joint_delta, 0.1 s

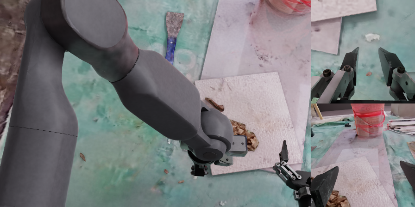R joints -101 76 34 128 13 -12 -1, 417 -216 193, 95 14 -26, 15 -99 0, 88. L joints -43 -83 107 -108 -111 38 -15, 319 13 63, 0 -3 -100, -97 -25 0, 29. Camera 93 59 1028, 36 11 -93, 30 -96 0

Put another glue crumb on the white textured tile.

L497501517470439468444501
